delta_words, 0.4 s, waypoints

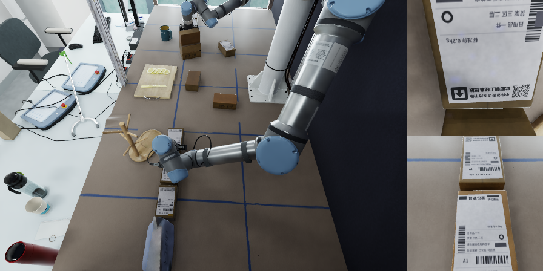R -101 923 1649, 2 87 49, 100 0 -4, 88. L -144 938 572, 2 87 49, -100 0 5, 85. Camera 1003, 1 82 57, 100 -1 0

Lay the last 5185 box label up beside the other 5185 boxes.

R right 0 L left 1 down 12 tipaway 0 close 40
